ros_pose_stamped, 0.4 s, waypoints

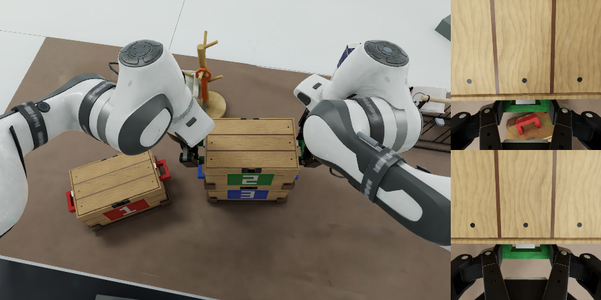R 522 -114 185, -4 18 -98, 98 18 -1, 57. L 475 136 187, 3 -17 -99, -99 -17 0, 58. Camera 147 0 880, 44 9 -89, 19 -98 -1
right_pose: {position: {x: 0.5215, y: -0.1144, z: 0.1854}, orientation: {x: -0.639, y: -0.763, z: -0.056, w: 0.075}}
right_gripper: {position: 0.0573}
left_pose: {position: {x: 0.4755, y: 0.1359, z: 0.1867}, orientation: {x: 0.761, y: -0.643, z: 0.066, w: 0.055}}
left_gripper: {position: 0.0576}

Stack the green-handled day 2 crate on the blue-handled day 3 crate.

right_pose: {position: {x: 0.5210, y: -0.1165, z: 0.1827}, orientation: {x: -0.643, y: -0.761, z: -0.053, w: 0.071}}
right_gripper: {position: 0.0845}
left_pose: {position: {x: 0.4776, y: 0.1340, z: 0.1838}, orientation: {x: 0.761, y: -0.643, z: 0.063, w: 0.057}}
left_gripper: {position: 0.0841}
